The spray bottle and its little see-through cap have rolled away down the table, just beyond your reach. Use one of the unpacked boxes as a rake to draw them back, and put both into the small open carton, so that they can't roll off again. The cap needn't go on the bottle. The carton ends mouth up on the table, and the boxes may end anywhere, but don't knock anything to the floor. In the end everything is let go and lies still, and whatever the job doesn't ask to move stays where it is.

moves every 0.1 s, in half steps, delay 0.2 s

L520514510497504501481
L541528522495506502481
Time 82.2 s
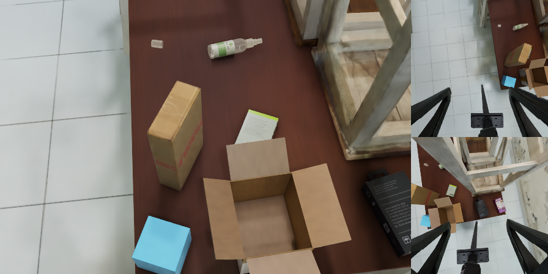C560 R588592318501588548600500498098 L410592319501588548600499499099

L558540532491508501491
L561546542491506501500
L557546547492504504500
L536532535
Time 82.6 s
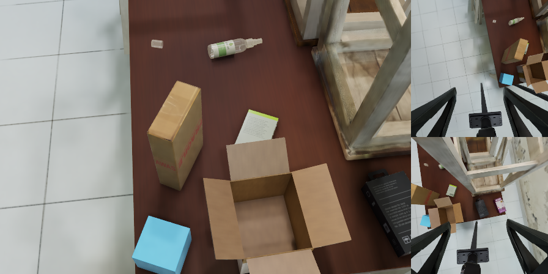C560 R588592318501588548600500498098 L419598322505590543600499491080

L538530536499498504500
L544532538499500504500
L559542543494504504500
L542536535
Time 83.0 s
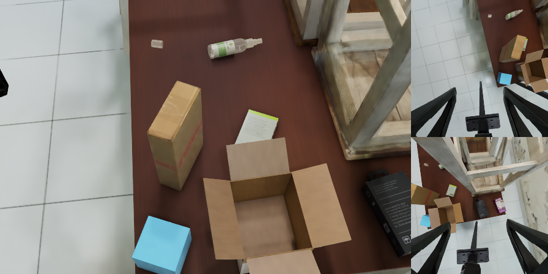C560 R588592318501588548600500498098 L428603326505592539599500487080

L540536536495500502500
L546534536497500503500
L559542541494504504500
L547532535
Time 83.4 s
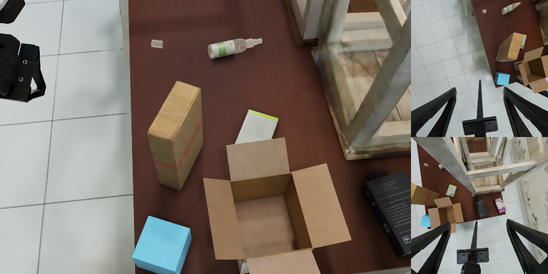C560 R588592318501588548600500498098 L436610331506594534599500483080

L543526539499502502500
L548520543501502503500
L563524549499506502500
L551518540
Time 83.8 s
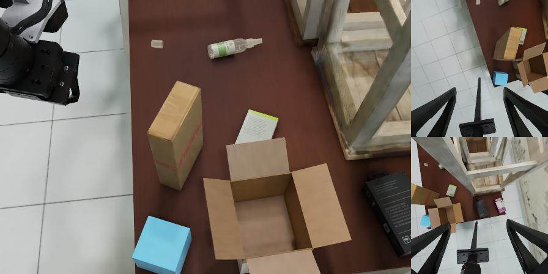C560 R588592318501588548600500498098 L444617335505596528598501479080

L549520540499504502500
L551520540499504502500
L565528548499506502500
L549524533
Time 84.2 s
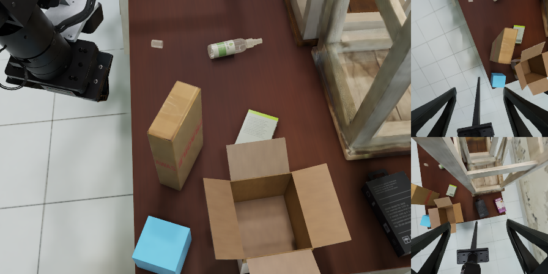C560 R588592318501588548600500498098 L453622340506597525597501474080

L548528533497504501500
L550526538497504501500
L564534545495506502500
L551530530495506502500
